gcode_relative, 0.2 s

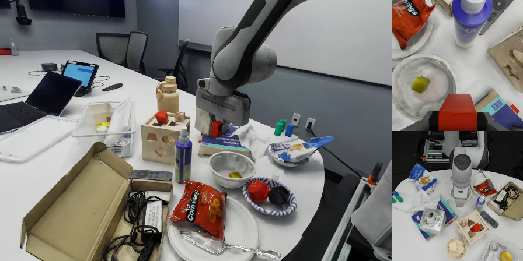R 470 64 170, 1 1 -100, 100 -7 0, 27. Camera 81 568 459, 62 -64 -44, -70 -71 6

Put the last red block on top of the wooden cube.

G91 G1 X26.1 Y10.3 Z6.9 A0.3 B0.0 C-4.0 S20.3
